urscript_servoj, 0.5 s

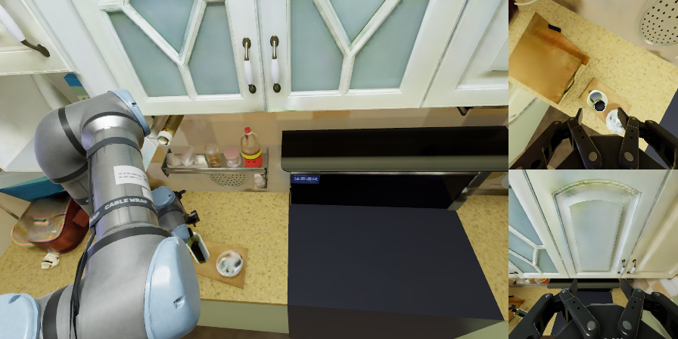R joints -117 -60 -128 -29 113 -17, 370 -528 1194, 84 1 -55, 1 -100 0, 88. L joints -59 -181 -99 20 90 0, 499 444 306, 15 9 -98, 50 -87 0, 74. Camera -2 -1 1292, 64 14 -76, 9 -99 -11
servoj([-2.0465, -1.0400, -2.2354, -0.5102, 1.9691, -0.2889]) # right
rq_move(0) # right
servoj([-1.0331, -3.1586, -1.7342, 0.3551, 1.5704, 0.0071]) # left
rq_move(41) # left

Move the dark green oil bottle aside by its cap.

servoj([-1.0394, -3.2472, -1.6197, 0.3245, 1.5754, 0.0016]) # left
rq_move(81) # left
